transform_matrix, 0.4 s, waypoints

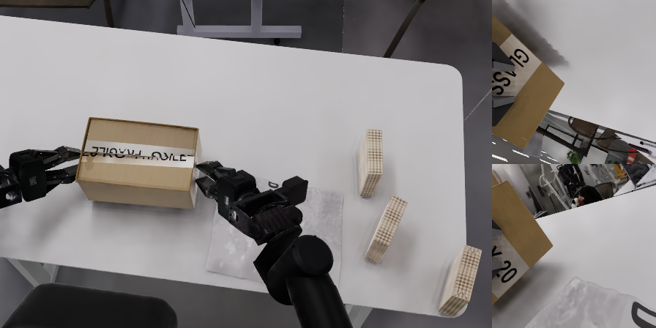R 518 17 85, 53 75 -40, -56 -4 -82, 27. L 495 271 88, 64 -66 -40, 57 5 82, 27. Camera -26 -171 1201, 46 9 -88, 19 -98 0
right matrix: 0.636 -0.564 0.527 0.518 -0.660 -0.044 0.750 0.017 -0.400 -0.825 -0.400 0.085; gripper: 0.027
left matrix: 0.520 0.566 0.640 0.495 0.750 0.055 -0.659 0.271 -0.408 0.823 -0.396 0.088; gripper: 0.027

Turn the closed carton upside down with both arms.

right matrix: 0.768 -0.405 0.496 0.497 -0.555 -0.035 0.831 0.024 -0.320 -0.913 -0.252 0.102; gripper: 0.026
left matrix: 0.659 0.406 0.633 0.478 0.682 0.034 -0.731 0.255 -0.318 0.913 -0.254 0.103; gripper: 0.026
